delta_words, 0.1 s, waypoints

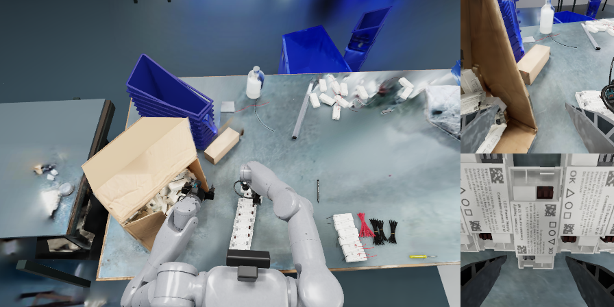R 146 1337 565, 23 97 -5, 20 0 98, 67. L -129 1149 552, 18 56 81, 98 1 -22, 78. Camera 1358, -1 85 53, 100 1 0

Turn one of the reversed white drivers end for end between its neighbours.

R right 0 tipaway 0 close 44
